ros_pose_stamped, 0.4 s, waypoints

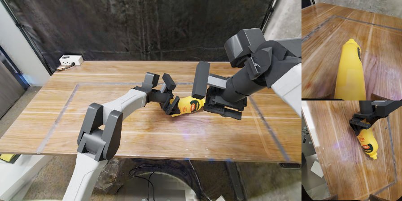R 350 -212 266, 43 12 -89, 89 -23 40, 60. L 532 -92 49, 20 -88 -43, -96 -26 9, 74. Camera 30 11 622, 69 3 -72, 2 -100 -1
right_pose: {position: {x: 0.3499, y: -0.2124, z: 0.2656}, orientation: {x: 0.755, y: 0.615, z: 0.209, w: 0.094}}
right_gripper: {position: 0.0602}
left_pose: {position: {x: 0.5319, y: -0.0920, z: 0.0487}, orientation: {x: 0.687, y: -0.494, z: 0.398, w: 0.354}}
left_gripper: {position: 0.0740}

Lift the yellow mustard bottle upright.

right_pose: {position: {x: 0.3499, y: -0.2124, z: 0.2658}, orientation: {x: 0.755, y: 0.615, z: 0.209, w: 0.094}}
right_gripper: {position: 0.0600}
left_pose: {position: {x: 0.5371, y: -0.1040, z: 0.0515}, orientation: {x: 0.687, y: -0.488, z: 0.402, w: 0.359}}
left_gripper: {position: 0.0737}
